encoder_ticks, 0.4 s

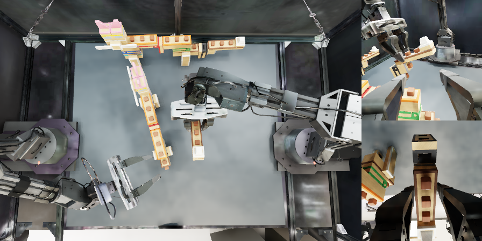R joints -18 15 -8 19 90 69, 52 -59 186, -38 -1 -92, 4 -100 0, 31. L joints -38 6 50 -63 -80 31, -60 67 214, 43 -89 12, -90 -44 1, 48. Camera 0 0 850, 11 -2 -99, 0 -100 2
1847,2221,1960,2265,3075,2838,31,1613,2120,2620,1326,1138,2397,48

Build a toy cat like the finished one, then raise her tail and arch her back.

1910,2228,1960,2233,3056,2882,0,1598,2128,2679,1343,1146,2347,49
